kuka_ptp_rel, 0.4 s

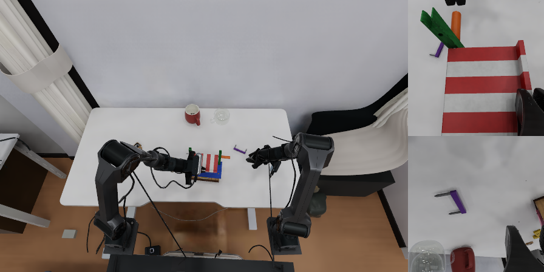R joints -12 125 -50 78 38 45, 345 -233 99, 24 57 -78, -82 55 15, 24. L joints -31 116 -42 66 -34 -3, 257 -1 156, 12 -72 -69, -96 9 -26, 5. Camera -135 -16 1090, 52 1 -85, 1 -100 -1

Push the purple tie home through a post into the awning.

R: PTP_REL {A1 -1.82, A2 6.52, A3 -5.34, A4 2.08, A5 3.86, A6 7.16}
R: GRIP(22.9)
L: GRIP(0.0)
